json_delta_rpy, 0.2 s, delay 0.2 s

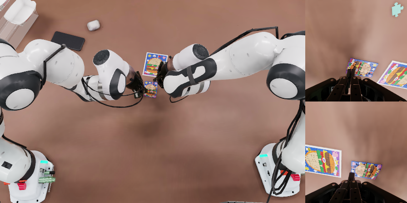R 377 -19 52, 10 42 -90, -99 2 -11, 0. L 327 35 47, -1 -41 -91, 100 4 -3, 0. Camera -187 17 1302, 34 -1 -94, -3 -100 0

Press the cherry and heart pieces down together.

{"right": {"position": {"x": -0.3, "y": 0.3, "z": -5.3}}, "left": {"position": {"x": -0.2, "y": -0.4, "z": -4.6}}}
